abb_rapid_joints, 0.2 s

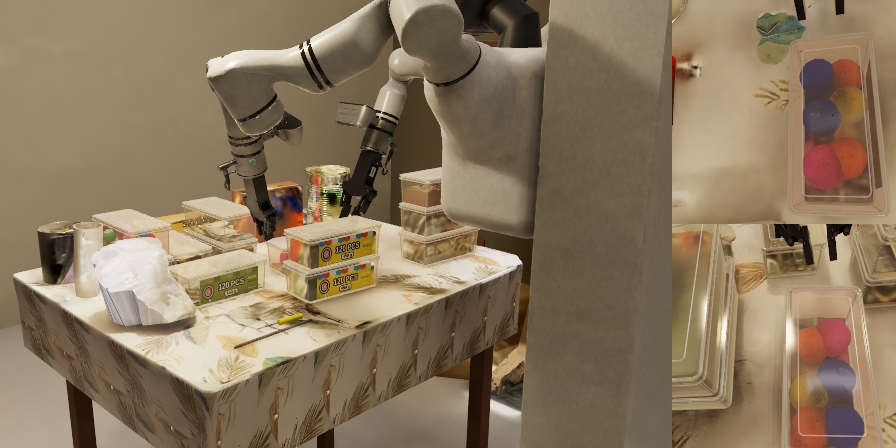R joints 56 98 -108 -65 -110 -80 134, 397 -48 92, 7 41 -91, 99 -15 1, 30. L joints -45 -87 106 73 110 79 -109, 421 157 92, 18 -33 -93, -96 15 -24, 18. Camera -598 973 451, 69 -68 -26, -70 -71 0
T_ROB_R: MoveAbsJ [56.4,98.1,-107.7,-65.4,-109.6,-79.6,133.9], vmax, fine, tool0;
T_ROB_R: g_MoveTo 29.8;
T_ROB_L: MoveAbsJ [-45.1,-87.0,105.9,72.5,110.1,78.7,-108.5], vmax, fine, tool0;
T_ROB_L: g_MoveTo 18.3;

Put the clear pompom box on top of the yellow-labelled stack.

T_ROB_R: MoveAbsJ [53.4,98.9,-108.6,-68.2,-111.2,-78.2,136.4], vmax, fine, tool0;
T_ROB_R: g_MoveTo 30.0;
T_ROB_L: MoveAbsJ [-44.8,-88.2,106.9,71.0,110.6,77.2,-105.6], vmax, fine, tool0;
T_ROB_L: g_MoveTo 16.9;
